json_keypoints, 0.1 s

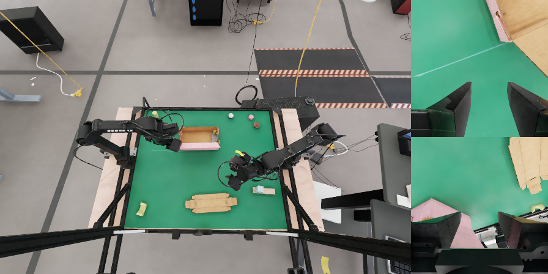R -89 -120 140, 12 60 -79, -88 43 19, 60. L 52 208 142, 8 -11 -99, -39 -92 7, 32. Camera -302 -5 1027, 41 1 -91, 1 -100 -1
{"right": {"points": [-103.9, -191.8, 235.7, -53.6, -137.6, 132.9, -124.6, -102.8, 148.0]}, "left": {"points": [43.1, 220.6, 261.3, 42.3, 184.3, 144.0, 62.4, 231.7, 140.5]}}

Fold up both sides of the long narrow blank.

{"right": {"points": [-149.3, -168.1, 209.0, -96.8, -93.8, 118.0, -186.4, -73.5, 130.0]}, "left": {"points": [-17.6, 240.0, 264.1, -23.1, 196.4, 148.6, 10.3, 244.1, 143.9]}}
